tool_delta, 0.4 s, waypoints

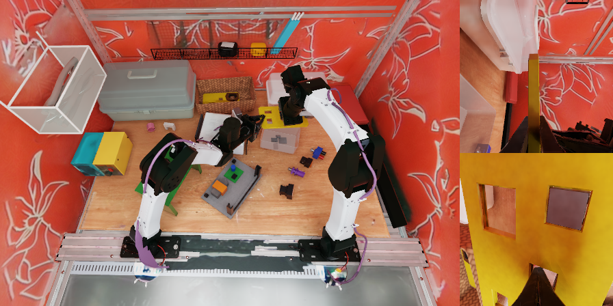R 195 688 561, -5 93 36, 13 37 -92, 0. L 112 695 569, 72 7 69, 3 -100 6, 7. Camera 845, -2 86 51, 100 2 0

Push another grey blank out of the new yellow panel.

R504487473500501501500 L499527495490500501493
